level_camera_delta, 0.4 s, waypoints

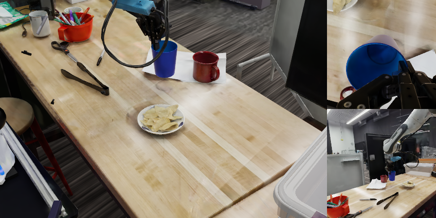R -26 533 1050, 8 100 -5, -74 9 67, 4. Camera 690, 0 60 80, 100 0 0

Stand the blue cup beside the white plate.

R443500457499554502496
